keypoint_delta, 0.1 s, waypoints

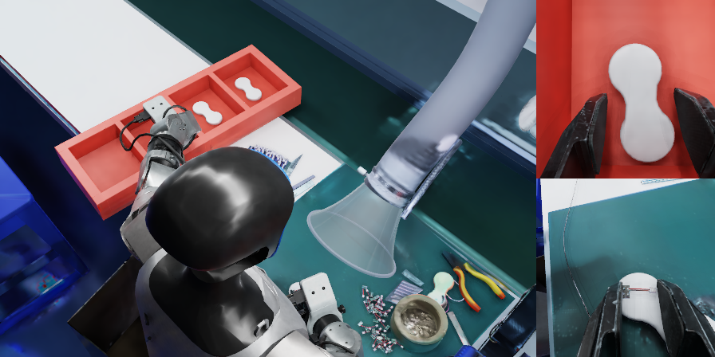R 59 971 454, -37 44 81, 91 1 41, 23. L -223 966 798, -35 83 43, 79 1 61, 44. Camera 989, 0 81 59, 100 0 0

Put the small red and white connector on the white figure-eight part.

R500501499506502502496502497 L501503499500501495506501502
